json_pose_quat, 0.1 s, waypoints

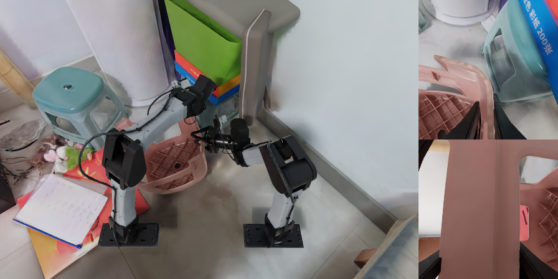R 336 26 261, 24 96 -17, 4 -19 -98, 55. L 447 61 321, 65 20 -74, 43 -89 14, 15. Camera -146 -14 1014, 53 -1 -85, 0 -100 2
{"right": {"position": [0.336, 0.026, 0.261], "rotation": [0.635, -0.762, 0.062, -0.107], "gripper": 0.055}, "left": {"position": [0.447, 0.061, 0.321], "rotation": [0.017, -0.902, -0.232, -0.363], "gripper": 0.015}}

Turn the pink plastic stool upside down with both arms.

{"right": {"position": [0.337, 0.022, 0.248], "rotation": [0.668, -0.739, 0.050, -0.074], "gripper": 0.014}, "left": {"position": [0.448, 0.059, 0.305], "rotation": [0.062, -0.898, -0.239, -0.363], "gripper": 0.000}}
